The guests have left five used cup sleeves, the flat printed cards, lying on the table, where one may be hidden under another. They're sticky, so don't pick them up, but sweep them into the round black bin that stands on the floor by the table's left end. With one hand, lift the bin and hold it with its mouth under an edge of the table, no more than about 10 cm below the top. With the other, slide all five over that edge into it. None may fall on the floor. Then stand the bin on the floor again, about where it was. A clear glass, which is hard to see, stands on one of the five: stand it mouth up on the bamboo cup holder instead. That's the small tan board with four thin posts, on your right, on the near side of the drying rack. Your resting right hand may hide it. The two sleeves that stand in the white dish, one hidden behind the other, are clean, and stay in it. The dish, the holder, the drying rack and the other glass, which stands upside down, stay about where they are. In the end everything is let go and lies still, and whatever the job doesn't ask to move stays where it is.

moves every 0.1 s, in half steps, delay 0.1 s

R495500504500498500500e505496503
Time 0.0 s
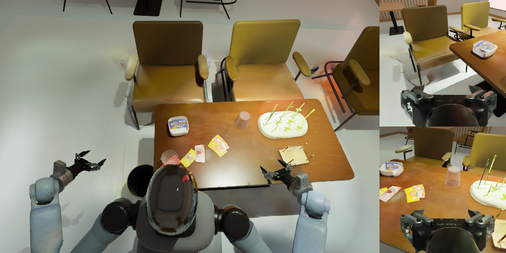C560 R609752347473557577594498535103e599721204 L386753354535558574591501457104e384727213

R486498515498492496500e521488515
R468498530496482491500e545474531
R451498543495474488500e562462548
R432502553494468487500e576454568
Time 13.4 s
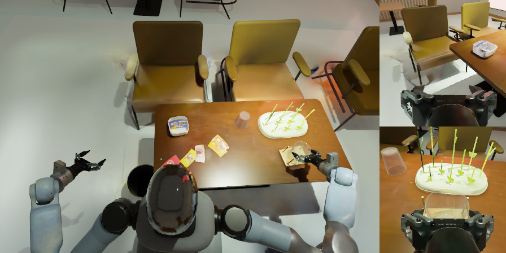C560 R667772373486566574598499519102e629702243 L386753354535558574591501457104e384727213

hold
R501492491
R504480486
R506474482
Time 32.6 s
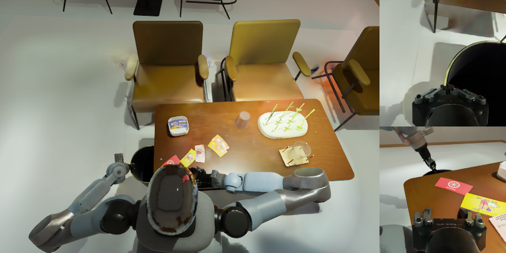C560 R498794342420552531536499593067e627696301 L414820362501590543599492514004e363738257

R482500510500506500500
R478500515500508500500
R475502515500506500500
R479502513498506499500
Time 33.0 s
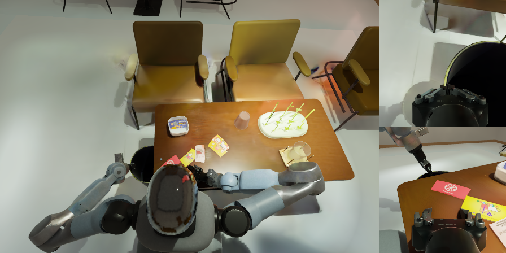C560 R494794345422552535540499592067e624697308 L414820362501590543599492514004e363738257

R478502515498506499500
R478502515500506500500
R476502516500508500500
R478502517499508502500
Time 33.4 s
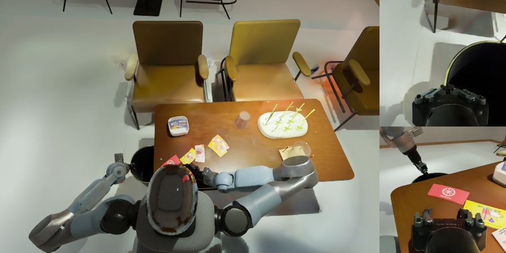C560 R490794349424552539545499589067e621699315 L414820362501590543599492514004e363738257

R476502516499506502500
R483502513
R483502513500506500500
R481502517498510499500
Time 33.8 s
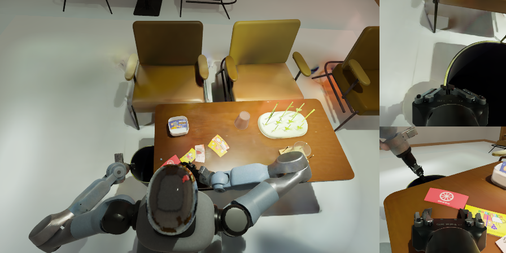C560 R486794352425552542549499587067e617702321 L414820362501590543599492514004e363738257

R478502515498508499500
R480502511500506500500
R483502513500508500500
R484502511500508500500
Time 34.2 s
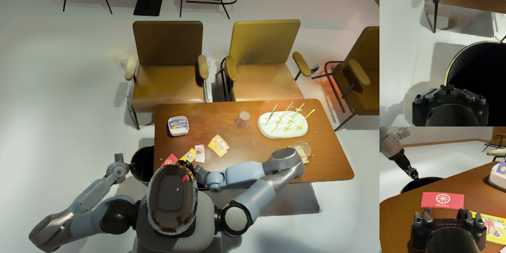C560 R482794355428552547554499584067e613704326 L414820362501590543599492514004e363738257

R486502508
R489502507e481492521
R490502508498498499500e481486521
R490502508
